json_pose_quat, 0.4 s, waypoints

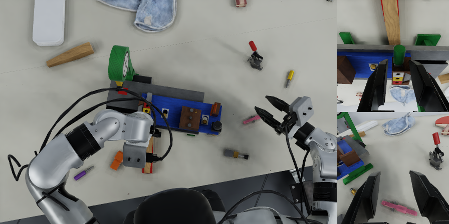R 264 -278 93, 81 54 -24, 50 -84 -21, 39. L 274 26 104, 24 -8 -97, 36 93 1, 27. Camera 81 8 926, 25 -5 -97, -21 -98 0
{"right": {"position": [0.264, -0.278, 0.093], "rotation": [0.241, -0.775, -0.146, -0.566], "gripper": 0.039}, "left": {"position": [0.274, 0.026, 0.104], "rotation": [0.128, 0.185, 0.974, -0.019], "gripper": 0.027}}

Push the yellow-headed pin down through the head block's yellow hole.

{"right": {"position": [0.280, -0.324, 0.075], "rotation": [0.038, -0.834, 0.077, -0.545], "gripper": 0.028}, "left": {"position": [0.260, 0.062, 0.127], "rotation": [0.129, 0.183, 0.974, -0.023], "gripper": 0.028}}
